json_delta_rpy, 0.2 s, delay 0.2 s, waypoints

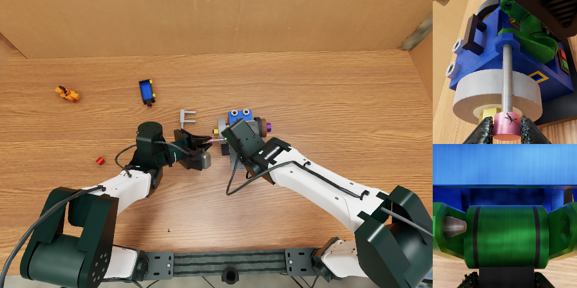R 304 -55 88, 40 3 -91, 7 -100 -1, 26. L 332 53 119, 41 -85 -34, -70 -5 -71, 14. Camera 62 39 785, 37 -2 -93, -3 -100 1

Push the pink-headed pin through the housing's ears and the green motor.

{"right": {"position": {"x": -1.0, "y": -0.1, "z": 0.7}, "rotation": {"roll": 0.1, "pitch": 0.3, "yaw": -0.3}, "grip": 0.00}, "left": {"position": {"x": 1.0, "y": -18.5, "z": -1.9}, "rotation": {"roll": 0.3, "pitch": 0.7, "yaw": 0.1}, "grip": 0.00}}
